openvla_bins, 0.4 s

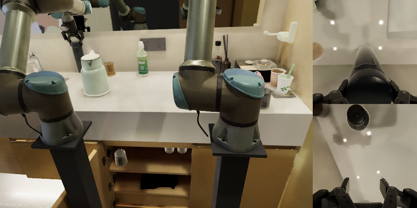R 242 -407 1286, -17 80 57, -38 48 -79, 58. L -546 -407 1506, 8 74 67, -99 -1 13, 69. Camera 592, -6 -86 -50

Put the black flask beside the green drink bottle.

199 131 110 123 77 87 170 128 128 128 128 128 128 85
